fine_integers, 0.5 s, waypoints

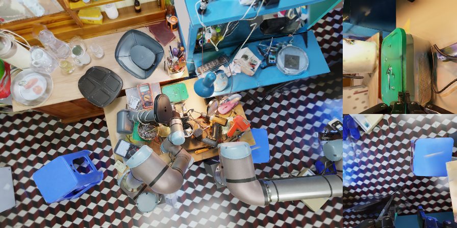R 133 -716 400, 20 -16 -97, 20 97 -12, 37. L 547 -25 96, 82 -8 -56, -56 3 -83, 4. Camera 258 53 1395, 17 -4 -98, -25 -97 0
13323,-71642,40040,2782,29014,-2118,3746,54685,-2545,9592,-15915,17111,-9307,416

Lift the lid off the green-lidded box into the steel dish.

13322,-71627,40037,2785,29018,-2123,3835,50821,-3298,11548,-17436,17405,-7941,7
